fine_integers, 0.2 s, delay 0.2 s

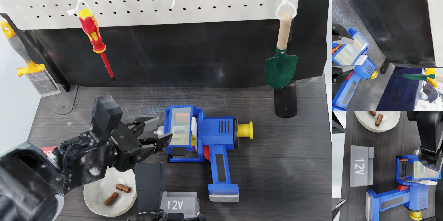R 361 -33 78, 49 1 -87, 6 -100 2, 107. L 519 0 147, 61 -60 -51, -70 -72 1, 40. Camera 154 -200 856, 49 23 -84, 12 -97 -19
36101,-3282,7820,30296,1055,7935,10660,51901,-43,14714,22639,-9146,12860,4032

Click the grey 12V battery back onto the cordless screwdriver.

37543,-3298,5911,30605,995,7480,10160,53599,-1330,12785,22645,-9209,12890,3986
